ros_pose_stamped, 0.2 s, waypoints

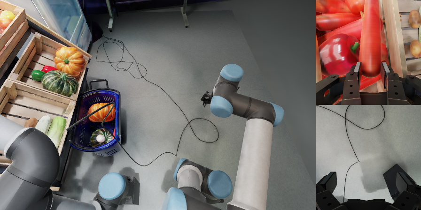R 333 -249 630, 3 -2 -100, -66 -75 -1, 85. L 172 889 878, 29 33 -90, -14 -91 -38, 28. Camera -96 24 1362, 54 1 -84, -1 -100 -2
right_pose: {position: {x: 0.3335, y: -0.2494, z: 0.6295}, orientation: {x: 0.935, y: -0.354, z: 0.019, w: 0.002}}
right_gripper: {position: 0.0850}
left_pose: {position: {x: 0.1718, y: 0.8893, z: 0.8781}, orientation: {x: -0.969, y: 0.095, z: -0.133, w: 0.183}}
left_gripper: {position: 0.0278}

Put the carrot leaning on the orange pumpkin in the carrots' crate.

left_pose: {position: {x: 0.1704, y: 0.8953, z: 0.8601}, orientation: {x: -0.969, y: 0.095, z: -0.134, w: 0.185}}
left_gripper: {position: 0.0003}
